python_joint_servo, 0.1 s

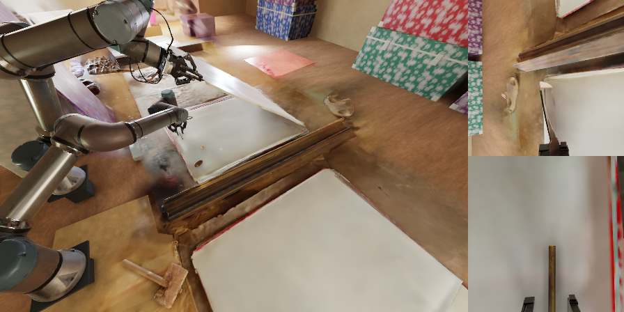R joints 127 -19 37 -108 -90 -52, 618 412 20, 0 0 -100, -100 0 0, 30. L joints 65 -65 53 50 73 78, 727 121 515, 81 -5 -58, -58 4 -82, 10. Camera 492 -586 845, 33 56 -76, 87 -50 1
right.servo_j([2.216, -0.324, 0.645, -1.887, -1.573, -0.910])
right.gripper.move(0.030)
left.servo_j([1.142, -1.135, 0.919, 0.871, 1.280, 1.364])
left.gripper.move(0.010)

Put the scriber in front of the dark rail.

right.servo_j([2.216, -0.320, 0.645, -1.890, -1.573, -0.910])
left.gripper.move(0.000)
